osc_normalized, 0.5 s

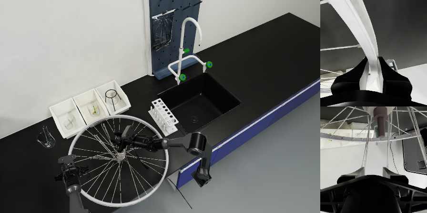R 388 25 212, 77 63 -13, -61 78 15, 41. L 377 304 133, 61 7 -79, 13 97 19, 14. Camera -236 142 1235, 51 -34 -79, -56 -83 0

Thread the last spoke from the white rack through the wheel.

[-0.273, -0.232, 0.136, -0.023, -0.124, 0.007, 0.01, 0.000, 0.000, 0.000, 0.000, 0.000, 0.000, 0.79]
